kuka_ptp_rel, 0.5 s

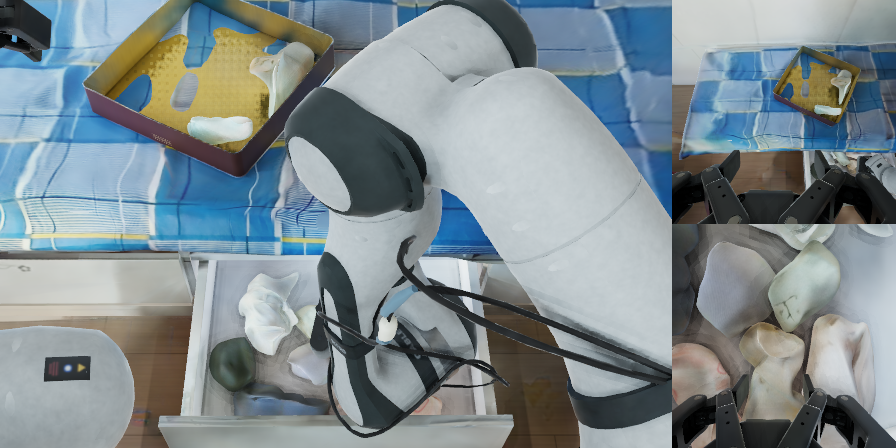R joints 47 56 -5 -143 7 202 -42, 300 -70 -237, 12 -4 -99, 97 -19 12, 68. L joints 9 -64 4 -163 -3 127 12, 347 338 344, 48 0 -88, 0 -100 0, 89. Camera -199 -3 851, 57 1 -82, 2 -100 0

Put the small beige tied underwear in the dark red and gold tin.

R: PTP_REL {A1 -0.45, A2 0.14, A3 0.12, A4 -0.11, A5 -0.59, A6 0.57, A7 0.07}
R: GRIP(15.7)
